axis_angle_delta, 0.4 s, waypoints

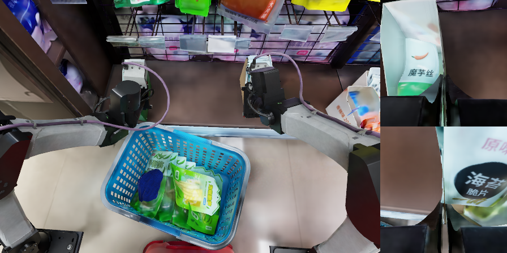R 448 -213 73, 70 11 -71, 13 -99 -3, 4. L 484 139 96, 95 -1 -31, -3 -100 -5, 3. Camera 37 -68 710, 46 6 -89, 7 -100 -3

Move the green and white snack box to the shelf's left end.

right position: -1.7 6.2 -1.3; rotation: -0.29 0.51 -0.81 2.7; gripper: 0.0
left position: 0.2 4.8 2.4; rotation: -0.43 -0.80 -0.42 4.2; gripper: 0.0
